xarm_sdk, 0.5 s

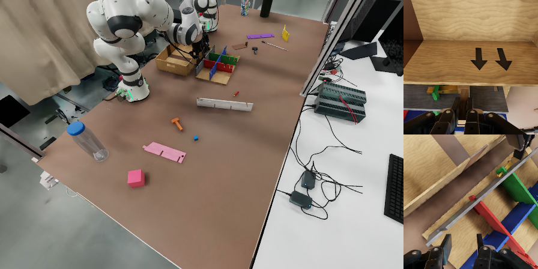R 268 -129 139, 2 34 -94, 54 79 30, 40. L 209 96 86, 56 7 -83, -12 99 0, 14. Camera 852 -1152 858, -30 50 -81, 88 48 -2
right.set_servo_cartesian([268.4, -128.8, 139.3, 162.5, -9.9, 148.5])
right.set_gripper_position(383)
left.set_servo_cartesian([209.0, 95.8, 85.8, -180.0, 34.3, -173.3])
left.set_gripper_position(135)

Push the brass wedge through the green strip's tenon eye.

right.set_gripper_position(382)
left.set_servo_cartesian([209.2, 71.2, 85.7, -180.6, 34.2, -173.6])
left.set_gripper_position(1)
